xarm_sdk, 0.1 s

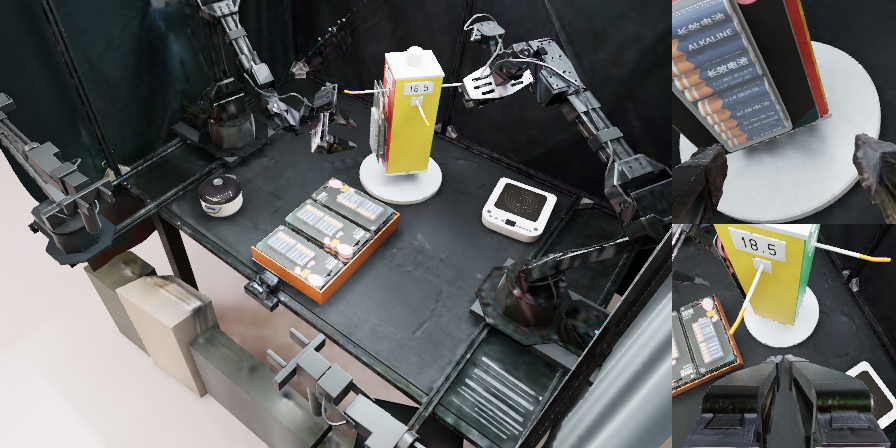R 131 -187 356, 23 55 -80, 92 -40 -1, 0. L 71 81 178, 63 -66 -40, -77 -58 -25, 55. Camera -758 -557 963, 53 44 -73, 64 -77 0
right.set_servo_cartesian([131.1, -187.0, 355.8, -179.2, -36.7, 66.1])
right.set_gripper_position(0)
left.set_servo_cartesian([71.0, 80.7, 178.0, -148.2, -61.8, -81.5])
left.set_gripper_position(842)

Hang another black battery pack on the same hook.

right.set_servo_cartesian([131.2, -187.1, 355.6, -179.2, -36.6, 66.2])
left.set_servo_cartesian([52.9, 69.7, 171.4, -153.3, -52.4, -81.3])
left.set_gripper_position(849)
